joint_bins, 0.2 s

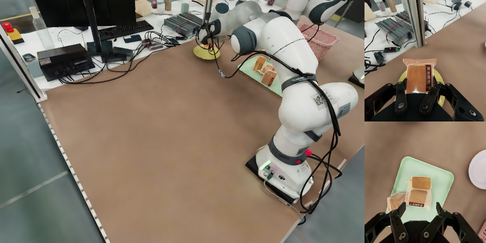R joints 20 31 31 -104 -21 130 40, 428 -45 126, 0 -1 -100, 36 -93 0, 88. L joints -13 64 -19 -65 13 161 15, 807 132 83, 44 -37 -82, -65 -76 0, 68. Camera -61 1135 766, 47 -46 -76, -63 -77 8

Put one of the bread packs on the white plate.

130 134 126 135 127 126 128 254 128 128 128 128 128 128 128 196
